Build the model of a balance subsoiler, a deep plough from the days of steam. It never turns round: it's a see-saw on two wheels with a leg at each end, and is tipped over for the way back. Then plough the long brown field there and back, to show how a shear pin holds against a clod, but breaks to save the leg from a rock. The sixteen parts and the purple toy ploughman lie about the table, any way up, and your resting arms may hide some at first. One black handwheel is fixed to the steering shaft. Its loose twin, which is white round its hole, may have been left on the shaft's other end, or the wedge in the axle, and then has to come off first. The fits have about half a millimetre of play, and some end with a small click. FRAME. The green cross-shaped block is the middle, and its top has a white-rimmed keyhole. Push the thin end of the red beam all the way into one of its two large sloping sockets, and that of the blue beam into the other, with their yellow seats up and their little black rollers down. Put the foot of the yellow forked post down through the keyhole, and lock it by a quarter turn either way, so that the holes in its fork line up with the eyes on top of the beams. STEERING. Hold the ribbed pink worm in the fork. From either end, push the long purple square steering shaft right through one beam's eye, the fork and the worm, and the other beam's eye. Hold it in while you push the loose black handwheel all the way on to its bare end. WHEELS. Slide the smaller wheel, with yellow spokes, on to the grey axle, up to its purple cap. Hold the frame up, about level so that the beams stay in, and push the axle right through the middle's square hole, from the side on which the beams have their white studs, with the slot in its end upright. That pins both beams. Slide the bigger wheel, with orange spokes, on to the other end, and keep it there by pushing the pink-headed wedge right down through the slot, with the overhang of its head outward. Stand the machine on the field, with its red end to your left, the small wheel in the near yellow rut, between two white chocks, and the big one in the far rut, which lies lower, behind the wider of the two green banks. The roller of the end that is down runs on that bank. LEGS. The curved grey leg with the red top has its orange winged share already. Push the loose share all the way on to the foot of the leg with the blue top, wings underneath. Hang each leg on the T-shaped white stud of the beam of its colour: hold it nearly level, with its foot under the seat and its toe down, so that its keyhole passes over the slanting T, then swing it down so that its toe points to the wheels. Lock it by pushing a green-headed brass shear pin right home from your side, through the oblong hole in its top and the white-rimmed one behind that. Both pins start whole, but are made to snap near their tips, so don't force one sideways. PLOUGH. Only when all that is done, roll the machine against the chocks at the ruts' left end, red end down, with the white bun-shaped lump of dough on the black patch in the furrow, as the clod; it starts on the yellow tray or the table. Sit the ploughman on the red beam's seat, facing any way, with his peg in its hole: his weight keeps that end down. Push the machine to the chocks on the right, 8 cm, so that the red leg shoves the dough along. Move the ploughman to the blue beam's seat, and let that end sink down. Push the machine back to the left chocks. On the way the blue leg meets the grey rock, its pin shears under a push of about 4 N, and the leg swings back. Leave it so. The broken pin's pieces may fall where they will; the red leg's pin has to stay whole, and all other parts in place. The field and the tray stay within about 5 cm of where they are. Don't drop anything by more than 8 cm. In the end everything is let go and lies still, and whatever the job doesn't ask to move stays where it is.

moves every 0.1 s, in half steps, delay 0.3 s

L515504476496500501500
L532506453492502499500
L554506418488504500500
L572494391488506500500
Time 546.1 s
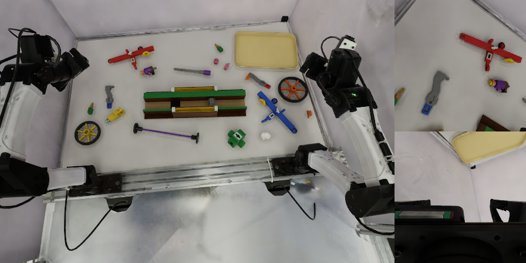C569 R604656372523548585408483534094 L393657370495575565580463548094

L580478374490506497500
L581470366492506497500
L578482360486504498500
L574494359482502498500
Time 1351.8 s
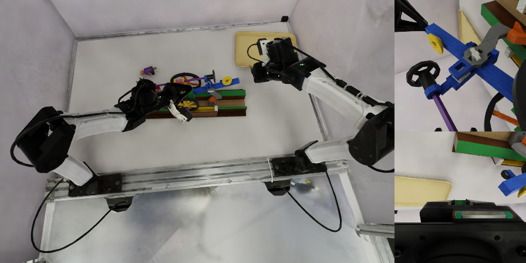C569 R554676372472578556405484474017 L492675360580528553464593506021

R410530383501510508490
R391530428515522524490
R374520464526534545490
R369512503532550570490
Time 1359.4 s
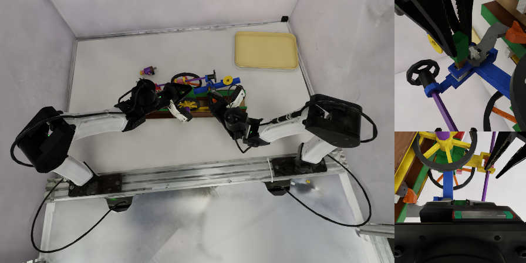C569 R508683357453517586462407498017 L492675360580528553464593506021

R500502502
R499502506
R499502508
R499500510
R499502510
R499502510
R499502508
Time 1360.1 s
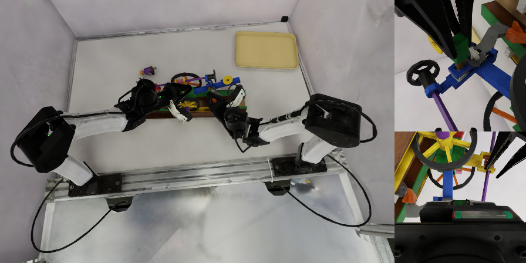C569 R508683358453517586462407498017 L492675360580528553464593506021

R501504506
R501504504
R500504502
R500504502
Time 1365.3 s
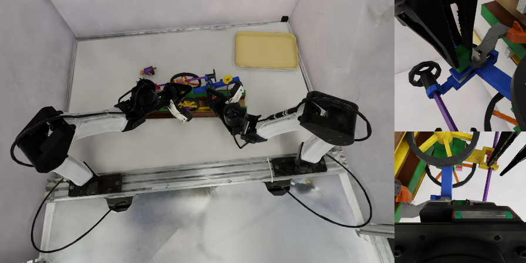C569 R507684362453516587462408497017 L492675360580528553464593506021

R501500504
R501500504
R501500504
R501500504
R501500504
R501502504
R503502504
R503502504
hold
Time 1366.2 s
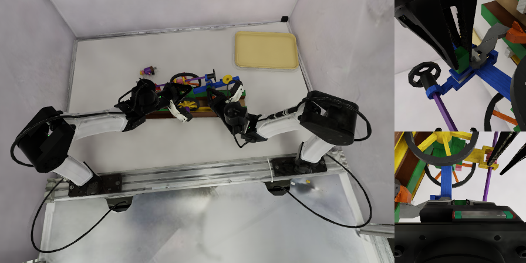C569 R507683362453516587463407497017 L492675360580528553464593506021

hold
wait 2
R500502500498502500514
R502502500498500500511
R500502500498500500510
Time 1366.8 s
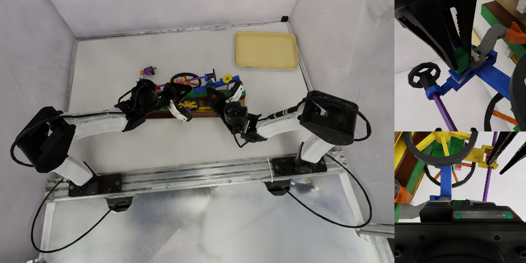C569 R507683363453516587463407497017 L492675360580528553464593506021

R497502496
R495502493
R495502495
R497502496
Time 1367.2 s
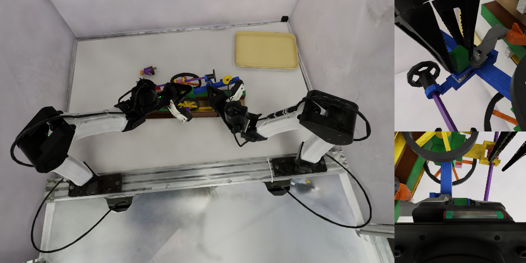C569 R508683364454516587463407497028 L492675360580528553464593506021

R497502496
R508508485496500499500
R517514474496502497500
R520510467
R521506461
R525504458
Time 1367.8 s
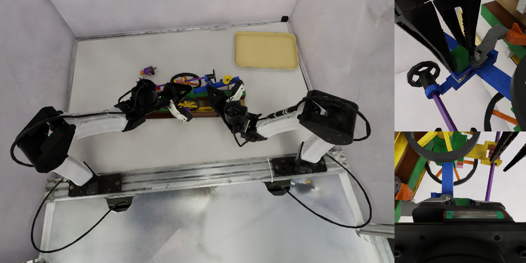C569 R509684364455517587462407498028 L492675360580528553464593506021

R525504458
R525506460
R520498457502500500500
R518490455
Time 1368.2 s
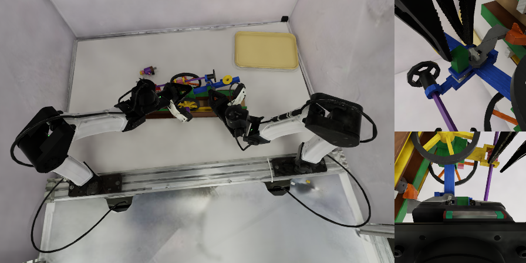C569 R510684359455517587462407499028 L492675360580528553464593506021

R515492464
R513496476
R515506488
R513516492
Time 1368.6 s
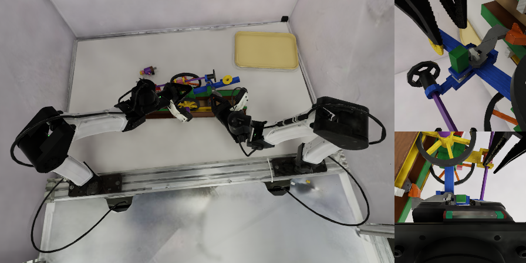C569 R511682354454516587463407498028 L492675360580528553464593506021

R511514492
R511514490
R509512491
R507508493
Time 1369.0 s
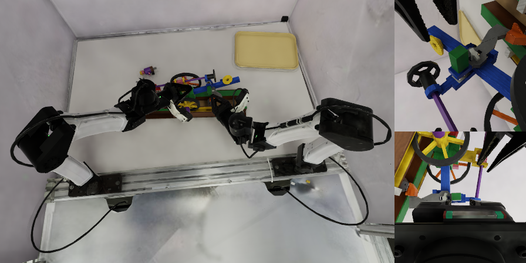C569 R511680353454515588464407498028 L492675360580528553464593506021

R504500497
hold
hold
hold
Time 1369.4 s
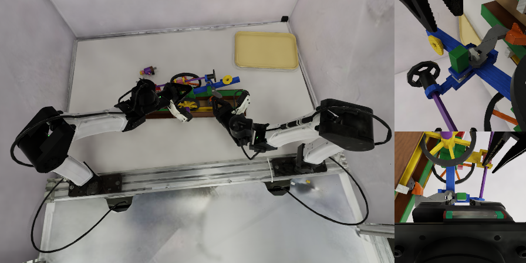C569 R513682351454517587462408498028 L492675360580528553464593506021

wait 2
R497478508504494487500 L496476499502498498500
R496456517508488473500 L492450497501498494500
R515432518513480446500 L477426497489494491500
R527416519516470425500 L466400499481492490500
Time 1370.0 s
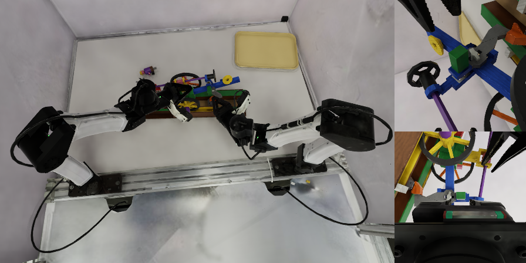C569 R513682351454517587462408498028 L492675360580528552464593506021

R551420519517460399505 L453390514450480487507
R567438519514452379505 L443402528420472489507
R575466532510440361507 L417446556394462490512
R578488540502430352500 L396488566378458490508
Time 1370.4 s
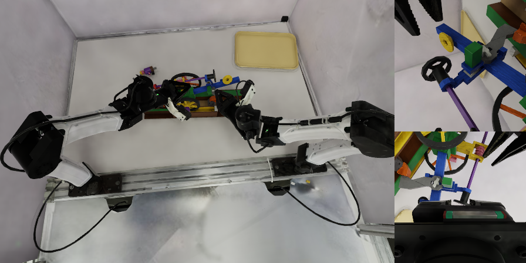C569 R517670354452519586447416490029 L490667359580529552465594502021

R575504545497414355505 L384554582386462493514
R572508539492400364500 L389606593398470493510
R551534521486382383500 L395640591412478492515
R535552505483370399500 L399634588426482488510
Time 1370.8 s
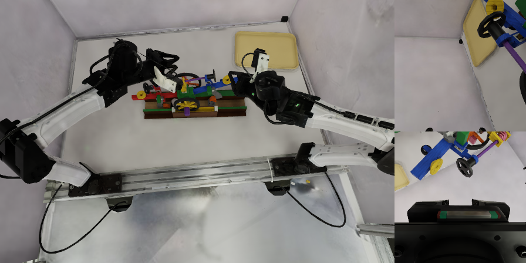C569 R530655363454539580415454473036 L480648371575539554479591464035

R511578490481358422500 L400610582437480480506
R494586483480350442500 L401590578444478473500
R483580482486352472500 L400594566443476467500
R478568485489358493500 L399606558439472464500
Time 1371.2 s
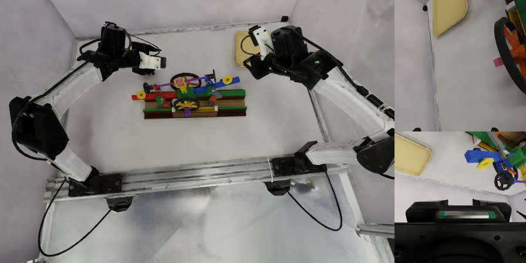C569 R543655374456569558420500439038 L462667388567558546489569428052

R478548485496380513500 L397614548436470462500
R476528489499400524500 L397614542438466458500
R465522482501426526500 L403606529442466457500
R457522480501446524500 L408600522444466457500
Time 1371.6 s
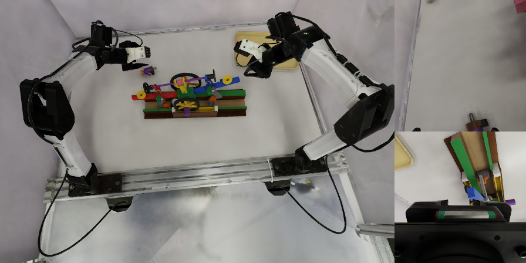C569 R543670375450585517471502404038 L444684401568561541509548413052

R467508478500468518500 L434578507455474464500
R479500477495484511500 L455562498461480467500
R485498480495490509500 L489536493476490475500
R488494483495494509500 L512522498485496482500
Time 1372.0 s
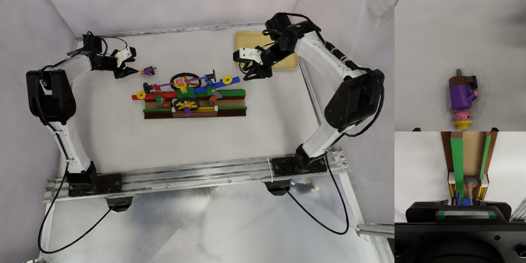C569 R541676374443582500502501400038 L428704406570562536532518407052

R488494485495494509500 L514510502492498487500
R488492487495494509500 L512504500496500488500
R488490487495494509500 L508500499497500490500
R488490487495494509500 L508498497499502490500
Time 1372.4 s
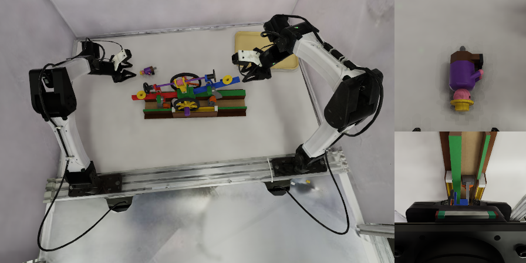C569 R540677373442582498505501400038 L425711406572560534540504408052

R488490489495494509500 L507500495497502492500
R489492491497496508500 L507500495497502492500
R493494495499496506500 L505502495497502492500
R496496499 L503502496497502494500
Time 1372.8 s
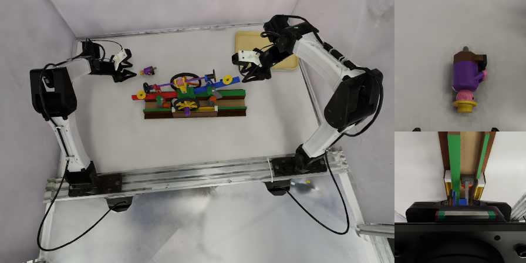C569 R540677373442581497506500400038 L425711406572560535541504409052

L501502496
hold
hold
hold
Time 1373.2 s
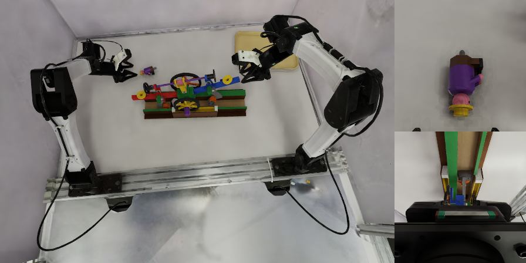C569 R539676372439579495508500400038 L426711406575558533540501408052

hold
R493516507500502498500 L515510506
R483530512 L530518512
R477538511 L541528519
R475546511 L547530522500502502500
R483544510495506495500 L535520522
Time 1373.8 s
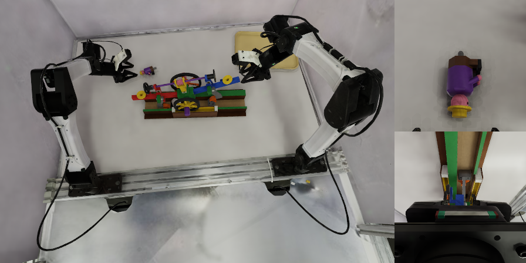C569 R538676372439579495509500400038 L426711406575557533540501408052

R487540512497508494500 L524512525505498505500
R489534512497508494500 L515508524505498505500
R493534511497508494500 L513510524505496505500
R495532511497508494500 L515514522505498505500
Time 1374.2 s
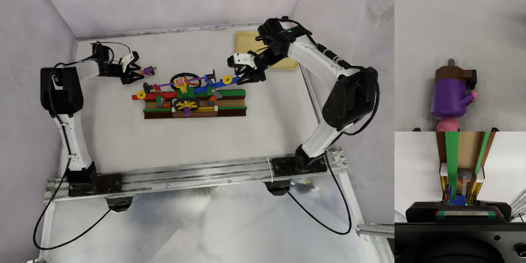C569 R535679372438578494511501401038 L433716406577557530538498407052

R497534510497508494500 L515516518503498508500
R499534508497508494500 L510512517503498508500
R501526504497506494495 L508508517505496507500
R502518500497504494495 L506506515505496507500
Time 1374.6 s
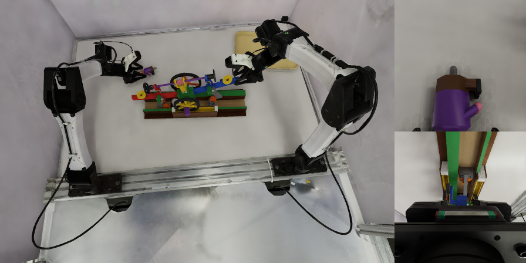C569 R533680372437578495510501401038 L435717408577556530537498407052

R504516501497504494490 L504506514505496505500
R504516501497504494490 L502508512503496508500
R504516501497504494490 L502510512503496508500
R504516501497504494490 L499510510503496508500
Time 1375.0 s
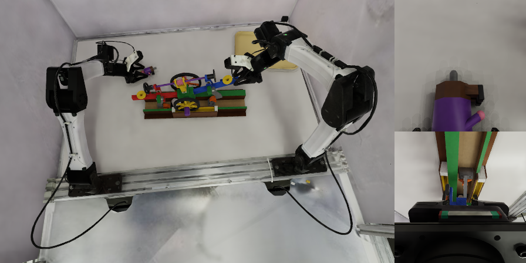C569 R532681372437578494510501400033 L437718409577556530537498407052

R504516501497504494490 L501508510503498508500
R504516501497504494490 L501506508503498506500
R504514503497504494492 L499504508
R504512503497504496493 L497500506
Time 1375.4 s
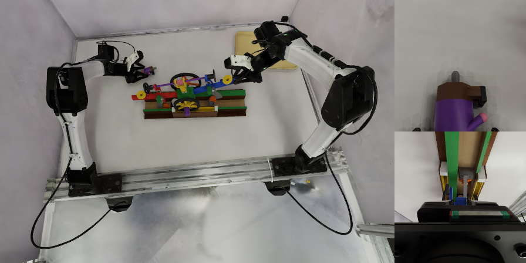C569 R532681372438578494510501401019 L437718410577556531538499407052

R504510503499502496495 L497498504
R503510504499502496495 L498496502
R504510501499502496505
R504510503
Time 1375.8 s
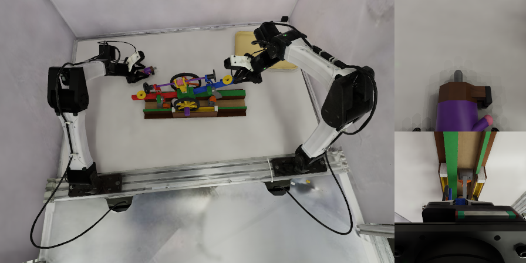C569 R532682372438578494509500400014 L437719410575558532539500408052

R504508501
R504506501
R504504501
R504504501
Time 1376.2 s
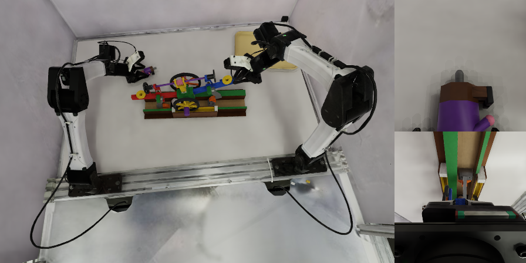C569 R532682372438578494509500400014 L437719410575558532539501408052

R504502501
hold
hold
hold
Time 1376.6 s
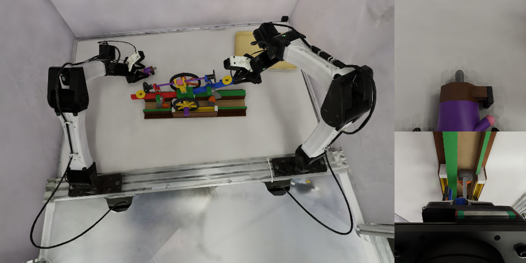C569 R532683372438578494508499400014 L437719410575558532539501408052

hold
hold
hold
R498492500502502502500 L502498500500500500495
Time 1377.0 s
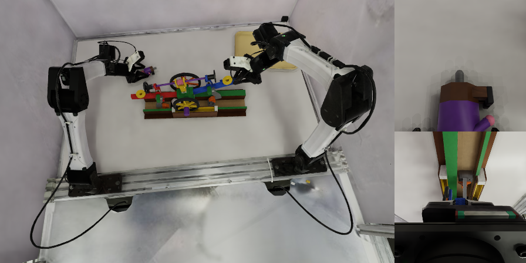C569 R533683372439579494508499400014 L437719410575558532539501408052

R496488503504502503500 L502498500500500500495
R496488501504504501500 L500498500500500500490
R494486499504506501500 L500498500500500500490
R492486497504506501500 L500498500500500500490
R491484495506506501500 L500498500500500500490
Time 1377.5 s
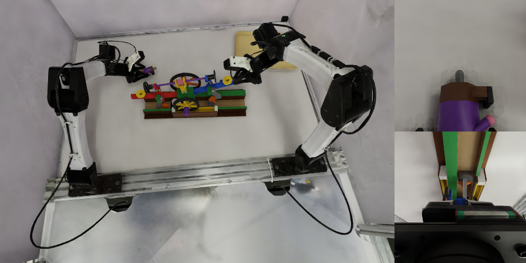C569 R533683372439579494508499400014 L437719410575558532539501408045

R491482495506506501500 L500498500500500500490
R491482495506506501500 L500498500500500500490
R493486495502506502500 L500498500500500500490
R495492495500504502500 L500498500500500500490
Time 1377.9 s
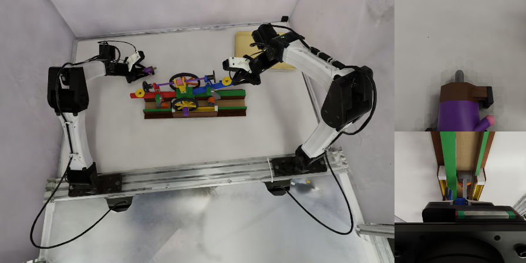C569 R532683371440580495507499400014 L437719410575558532539501408032

R495492495 L500498500500500500495
R496492497 L500498500500500500495
R496490497 L500500500500500500495
R496490497 L500500500500500500505
